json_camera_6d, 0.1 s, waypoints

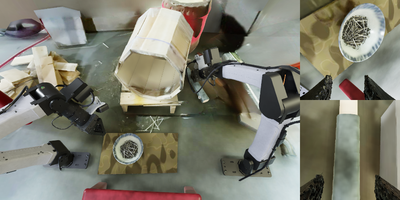R 269 -143 846, -14 -5 99, 94 -31 12, 58. L -200 130 589, 48 64 60, 75 6 -66, 37. Camera 732, -2 -51 -86
{"right": {"position": [0.269, -0.143, 0.846], "rotation": [-0.300, -0.949, -0.092, 0.943, -0.310, 0.121], "gripper": 0.058}, "left": {"position": [-0.200, 0.130, 0.589], "rotation": [0.457, -0.767, 0.450, 0.748, 0.059, -0.661], "gripper": 0.037}}

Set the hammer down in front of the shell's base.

{"right": {"position": [0.255, -0.153, 0.898], "rotation": [-0.293, -0.951, -0.096, 0.944, -0.304, 0.125], "gripper": 0.058}, "left": {"position": [-0.200, 0.130, 0.589], "rotation": [0.456, -0.764, 0.457, 0.747, 0.050, -0.663], "gripper": 0.038}}
